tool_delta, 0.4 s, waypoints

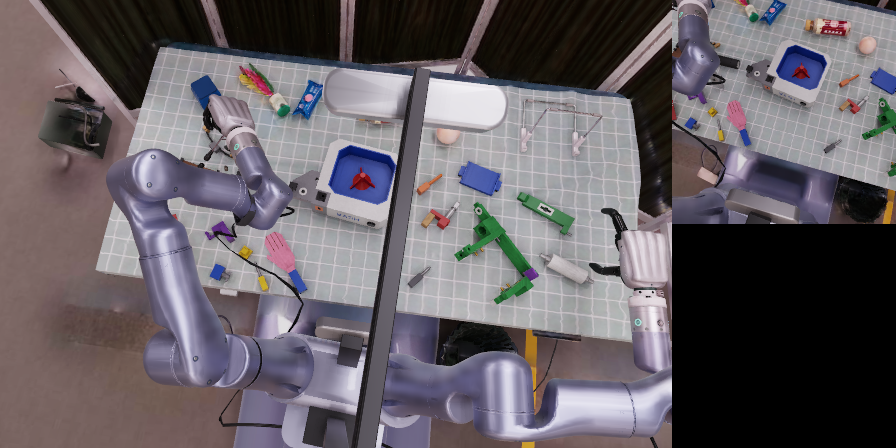R 529 906 235, -50 72 48, 3 -54 84, 102, tips -38 69 137, -45 158 138, -41 79 80, -55 82 68, -71 77 58. L -236 923 475, -21 98 1, -12 -3 99, 43, tips 11 96 128, 30 128 150, 33 77 94, 46 80 80, 63 78 73. Camera 1177, 0 96 28, 100 0 0

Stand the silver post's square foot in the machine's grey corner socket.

R500500500500500500500 L454403607505535497499
